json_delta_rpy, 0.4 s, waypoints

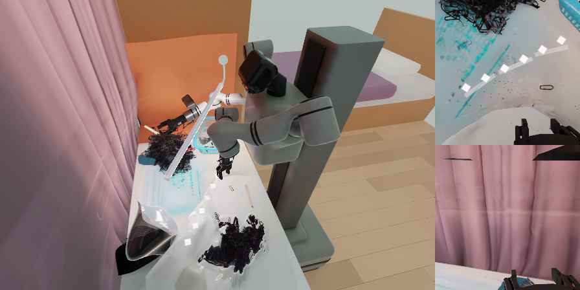R 429 -322 137, 93 25 -27, 26 -97 -1, 62. L 157 -48 42, 0 5 -100, -83 -56 -2, 43. Camera 330 615 840, -15 -73 -67, -98 20 0

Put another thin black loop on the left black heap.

{"left": {"position": {"x": 5.6, "y": -49.2, "z": 0.0}, "rotation": {"roll": -3.3, "pitch": -0.7, "yaw": -0.1}}}
